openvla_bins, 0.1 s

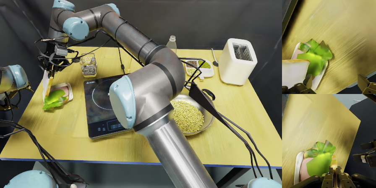R -408 -85 820, -38 82 43, -77 -3 -63, 8. L -515 25 804, 23 40 89, -60 77 -20, 87. Camera 723, 1 -67 -74

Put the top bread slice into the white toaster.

139 120 125 129 131 129 0 128 128 128 128 128 128 255
